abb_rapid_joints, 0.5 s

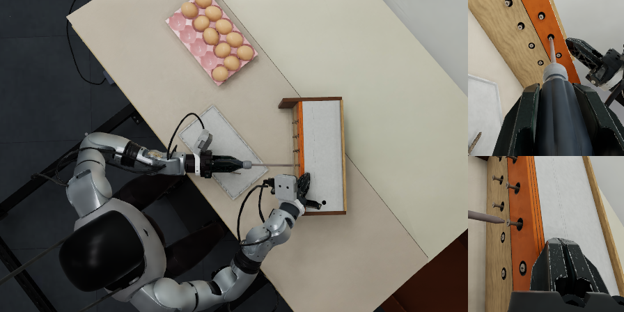R joints -46 -29 15 4 -12 36 34, 433 -114 130, 80 34 -49, 59 -56 58, 0. L joints -17 41 -46 -20 -97 -18 7, 305 11 102, 82 -57 -2, -22 -35 91, 26. Camera 288 -3 1221, 2 3 -100, 83 -56 0
T_ROB_R: MoveAbsJ [-46.3,-29.0,14.8,3.8,-11.8,36.4,33.6], vmax, fine, tool0;
T_ROB_R: g_MoveTo 0.0;
T_ROB_L: MoveAbsJ [-17.5,41.1,-46.3,-20.3,-96.6,-17.5,7.2], vmax, fine, tool0;
T_ROB_L: g_MoveTo 26.0;

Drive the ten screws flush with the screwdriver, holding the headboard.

T_ROB_R: MoveAbsJ [-45.3,-28.8,15.5,4.3,-11.4,37.5,34.7], vmax, fine, tool0;
T_ROB_L: MoveAbsJ [-18.2,40.8,-46.3,-19.5,-96.6,-17.3,7.2], vmax, fine, tool0;
T_ROB_L: g_MoveTo 0.0;
